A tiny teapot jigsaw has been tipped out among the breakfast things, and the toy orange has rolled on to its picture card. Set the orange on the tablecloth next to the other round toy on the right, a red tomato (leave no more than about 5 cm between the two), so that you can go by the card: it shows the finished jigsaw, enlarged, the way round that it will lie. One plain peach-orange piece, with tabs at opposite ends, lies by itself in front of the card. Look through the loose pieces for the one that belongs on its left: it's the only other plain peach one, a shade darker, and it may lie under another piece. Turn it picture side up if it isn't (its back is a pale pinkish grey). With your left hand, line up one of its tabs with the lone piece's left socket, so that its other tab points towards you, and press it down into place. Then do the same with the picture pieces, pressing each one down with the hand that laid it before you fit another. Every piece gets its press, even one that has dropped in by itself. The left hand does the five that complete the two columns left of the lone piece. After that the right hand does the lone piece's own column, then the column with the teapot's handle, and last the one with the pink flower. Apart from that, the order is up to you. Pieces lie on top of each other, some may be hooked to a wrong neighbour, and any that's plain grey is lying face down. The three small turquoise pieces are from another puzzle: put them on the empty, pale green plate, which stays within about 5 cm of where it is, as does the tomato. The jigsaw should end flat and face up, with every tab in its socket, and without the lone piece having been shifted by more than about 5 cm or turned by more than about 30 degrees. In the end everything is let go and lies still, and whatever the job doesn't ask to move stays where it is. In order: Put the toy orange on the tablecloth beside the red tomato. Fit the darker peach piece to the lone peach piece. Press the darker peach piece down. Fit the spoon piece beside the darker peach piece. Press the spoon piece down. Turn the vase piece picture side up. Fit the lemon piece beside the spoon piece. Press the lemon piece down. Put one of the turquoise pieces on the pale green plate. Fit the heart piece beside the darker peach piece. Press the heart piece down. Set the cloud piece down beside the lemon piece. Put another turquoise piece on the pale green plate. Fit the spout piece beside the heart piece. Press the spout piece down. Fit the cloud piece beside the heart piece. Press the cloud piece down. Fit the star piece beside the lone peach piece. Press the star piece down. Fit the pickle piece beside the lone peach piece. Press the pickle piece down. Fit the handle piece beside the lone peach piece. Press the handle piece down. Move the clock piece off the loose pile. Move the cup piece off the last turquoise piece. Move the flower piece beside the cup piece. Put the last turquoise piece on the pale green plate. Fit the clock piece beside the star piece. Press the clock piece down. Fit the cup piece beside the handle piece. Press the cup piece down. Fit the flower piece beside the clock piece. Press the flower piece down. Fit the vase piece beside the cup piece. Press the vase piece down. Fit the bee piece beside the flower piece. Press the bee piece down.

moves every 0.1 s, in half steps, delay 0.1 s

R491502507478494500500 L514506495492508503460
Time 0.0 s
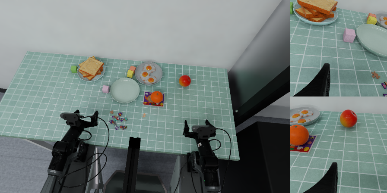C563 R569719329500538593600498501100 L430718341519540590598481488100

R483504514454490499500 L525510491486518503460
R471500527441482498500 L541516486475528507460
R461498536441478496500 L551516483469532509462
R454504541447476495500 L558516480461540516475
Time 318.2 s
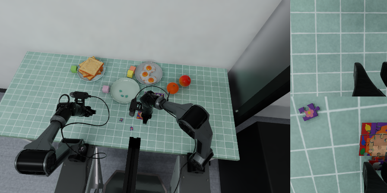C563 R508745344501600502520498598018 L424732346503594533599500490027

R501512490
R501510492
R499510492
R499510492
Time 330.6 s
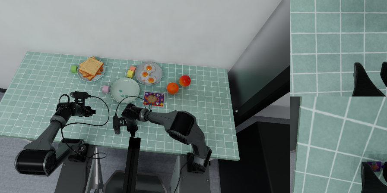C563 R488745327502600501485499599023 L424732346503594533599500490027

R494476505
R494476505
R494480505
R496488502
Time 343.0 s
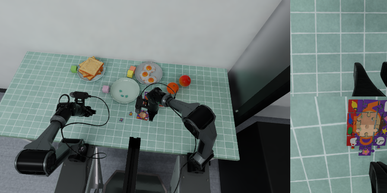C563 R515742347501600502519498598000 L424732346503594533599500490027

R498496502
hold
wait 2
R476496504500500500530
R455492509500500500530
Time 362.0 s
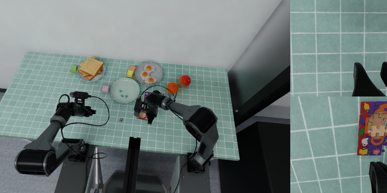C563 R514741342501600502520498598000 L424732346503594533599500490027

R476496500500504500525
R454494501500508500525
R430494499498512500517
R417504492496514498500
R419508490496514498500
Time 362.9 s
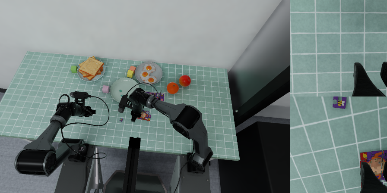C563 R494738344500600503530497595024 L424732346503594533599500490027

R433516489496514498500
R431516489498514498500
R429516491498514498500
R445516489498510496500
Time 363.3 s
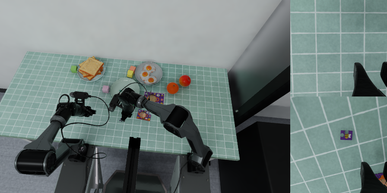C563 R481739345499600503537498593024 L424732346503594533599500490027

R455518488496508496500
R463520490496508496500
R465520491498508498500
R469518489498506498500
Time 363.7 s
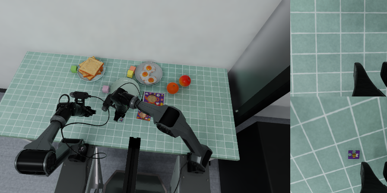C563 R473740345500600502541498591024 L424732346503594533599500490027

R477516488
R489520487
R496524484
R500526482
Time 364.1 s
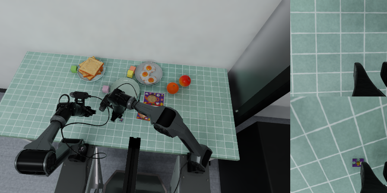C563 R470741344500600502542498591024 L424732346503594533599500490027

R502530480
R500530482
R497522486
R495516488
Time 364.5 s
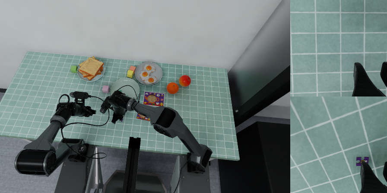C563 R472744342502600501542498591024 L424732346503594533599500490027

R495512490
R495510490
R493508493
R493508493
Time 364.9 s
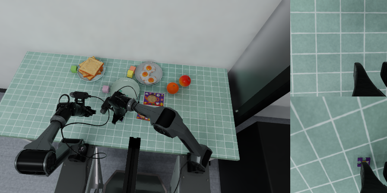C563 R472745342502600501542498591024 L424732346503594533599500490027

R495506492
R497506494
R500504496
hold
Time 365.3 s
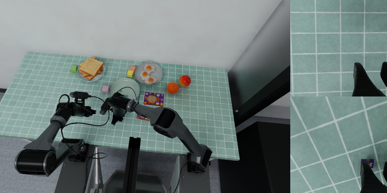C563 R471745341501600501543498590024 L424732346503594533599500490027

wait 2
R502506496
R503510494
R501510492
R501508492
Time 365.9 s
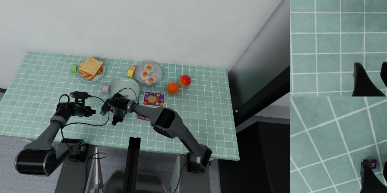C563 R472746341502600501543498590024 L424732346503594533599500490027

R501508494
R501508494
R499508494
hold
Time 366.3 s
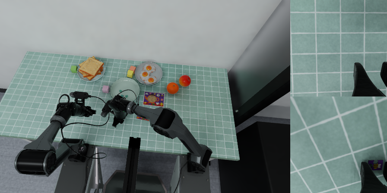C563 R472749339502600501543498590024 L424732346503594533599500490027

hold
hold
hold
R500500498500498500492
R502500498500498500492
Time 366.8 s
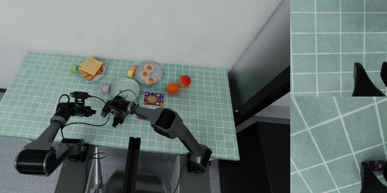C563 R472749339501600502543498590022 L424732346503594533599500490027

R502502500500498500495
hold
hold
hold
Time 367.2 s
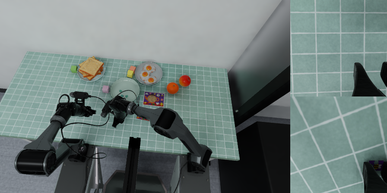C563 R472749339501600502543498590017 L424732346503594533599500490027

R502496500
R502492500
R502482500
R502470500
R500460500
R498450502
R496458502
R498470502
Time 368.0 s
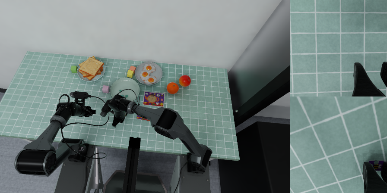C563 R472746339501600501543498590017 L424732346503594533599500490027

R498482502
R498486502
R498486502
R498486502
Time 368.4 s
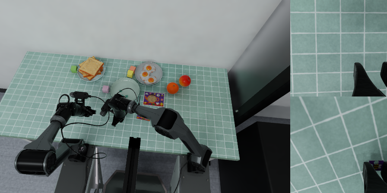C563 R472744339501600502543498590017 L424732346503594533599500490027

R498488502
R498490502
R498494502
hold
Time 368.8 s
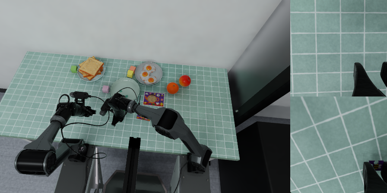C563 R472742339501600502542498591017 L424732346503594533599500490027

hold
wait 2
R523498508500498498500
R544494516500494498500
R567494526500490498500
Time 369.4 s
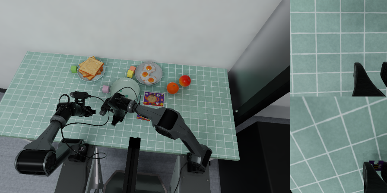C563 R472742339501600502542498591018 L424732346503594533599500490027

R582498534500490498500
R582502536500490500500
R580504536502488502500
R580506536502488502500
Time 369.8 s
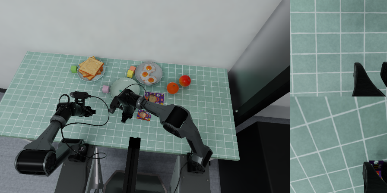C563 R485740343503600501535498593018 L424732346503594533599500490027

R582506538502486502500
R565506532502490500500
R565508530502490500500
R567510530502490500500
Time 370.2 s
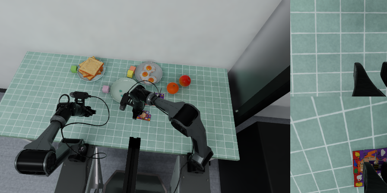C563 R497739348502600501529499596018 L424732346503594533599500490027

R569512529500490502500
R555512525500492502500
R546512520502494500500
R538512516502494500500
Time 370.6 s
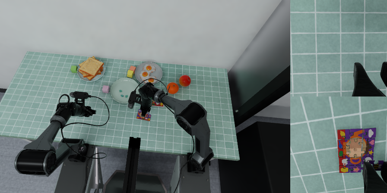C563 R507740352502600501524499597018 L424732346503594533599500490027

R536514515
R532514515
R523512512500498502500
R515514505
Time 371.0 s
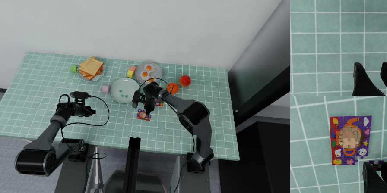C563 R512741354502600501521499598018 L424732346503594533599500490027

R508516497
R505518493
R503520492
R501520492
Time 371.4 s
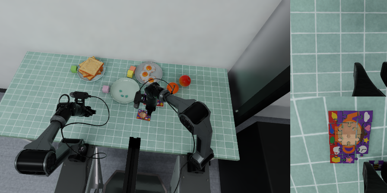C563 R514743354502600501520499598018 L424732346503594533599500490027

R499516494
R500512496
R500510498
R502508498
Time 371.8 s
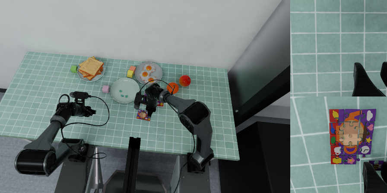C563 R514744353502600501520499598018 L424732346503594533599500490027

R502508498
R500508496
R500506498
R500504498
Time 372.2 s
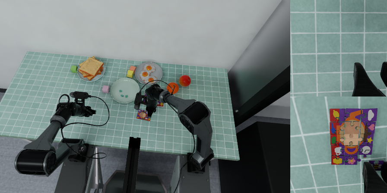C563 R514744353501600501520499598018 L424732346503594533599500490027

hold
hold
hold
hold
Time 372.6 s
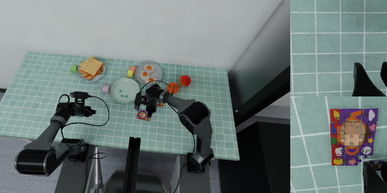C563 R514745353501600501520499598018 L424732346503594533599500490027

R500506496
R499510492
R497510492
R497510492
R497510492
R499512492
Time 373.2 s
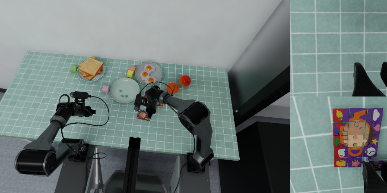C563 R514746352501600501521499598018 L424732346503594533599500490027

R499512492
R499510494
R500506496
R500504498
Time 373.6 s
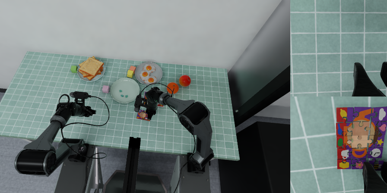C563 R514748351501600501521498598018 L424732346503594533599500490027

hold
hold
R500502498500498498505
R500502498500498498505
hold
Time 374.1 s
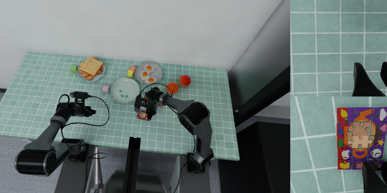C563 R514748351501600501521498598020 L424732346503594533599500490027

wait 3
R500496500
R500492500
R500488500
R500484502
R500484502
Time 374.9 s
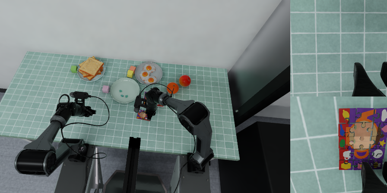C563 R514748350501600501520499598022 L424732346503594533599500490027

R498486504
R498486504
R499486506
R498488504
R498488504
R498490504
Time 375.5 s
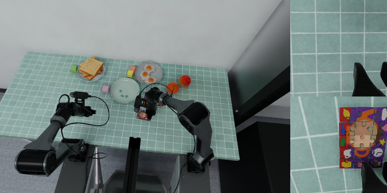C563 R514747350502600501520499598022 L424732346503594533599500490027

R500492504
R500496502
hold
hold
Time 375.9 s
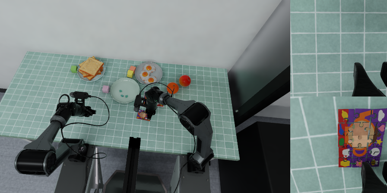C563 R514746350501600501520498598022 L424732346503594533599500490027

hold
R502504504500500500478
R505510506500500500478
R504512504500500500490
R504516504
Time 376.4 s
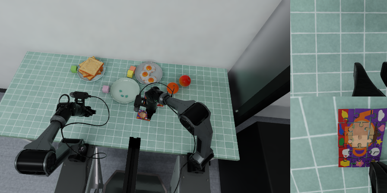C563 R514746350501600501520498598000 L424732346503594533599500490027

R504520502
R504524502
R506528499
R508532497
R510534497
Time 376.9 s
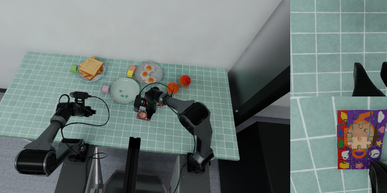C563 R513747351501600502520498598000 L424732346503594533599500490027

R508530497
R508524499
R508520499
R508520499
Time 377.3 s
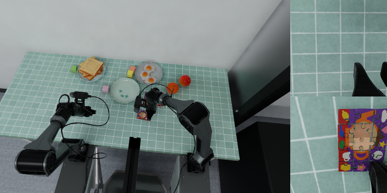C563 R513748350501600502520498598000 L424732346503594533599500490027

R508520499
R508520499
R506520499
R506518499
R506518499
R506518499
R506518499
R506518499
R506518499
R506518499
R506518499
R506518499
R504508500
R500498500
R500488500
R500476500
R509460509
R516444521
R514450519
R507466511
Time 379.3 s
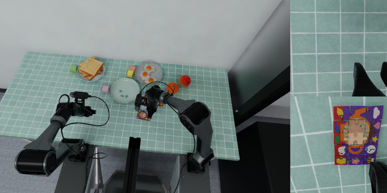C563 R515745352501600501521499598000 L424732346503594533599500490027

R502480504
R500484502
R498484502
R498484502
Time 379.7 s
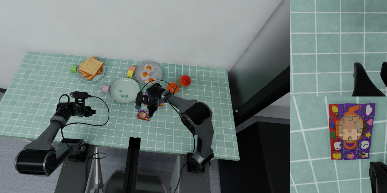C563 R516743353502600501520499598000 L424732346503594533599500490027

R498488502
R500492500
hold
hold
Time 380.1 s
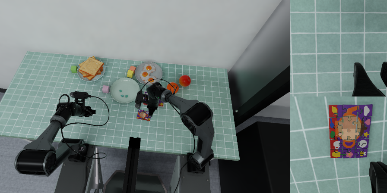C563 R515741353501600501520498598000 L424732346503594533599500490027

hold
hold
R505474514506506523540
R511446525511510547540
R508454521510508541540
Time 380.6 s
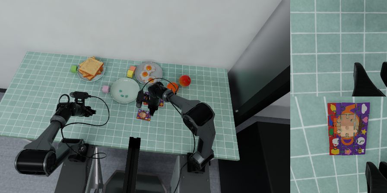C563 R517739354496600502521498598020 L424732346503594533599500490027

R497478512507504525540
R492500503501502510540
R496508498500500502531
R496506496500502502515
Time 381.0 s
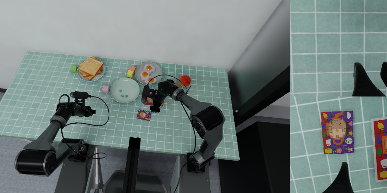C563 R517733357482598506524498597080 L424732346503594533599500490027

R496506498500502502505
R496506498
R496504498
hold
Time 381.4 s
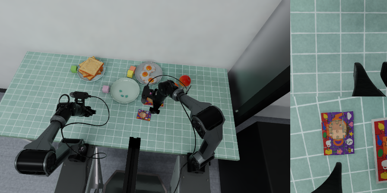C563 R517734357482598506525498597089 L424732346503594533599500490027

hold
hold
hold
hold
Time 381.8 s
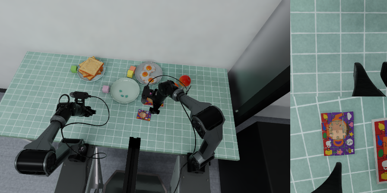C563 R517734357482598507525498597089 L424732346503594533599500490027

hold
hold
hold
hold
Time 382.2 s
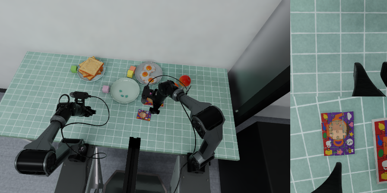C563 R517734357482598507525498597089 L424732346503594533599500490027

hold
hold
hold
hold
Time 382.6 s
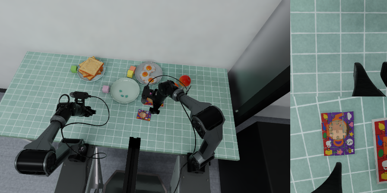C563 R517734357482598507525498597089 L424732346503594533599500490027

hold
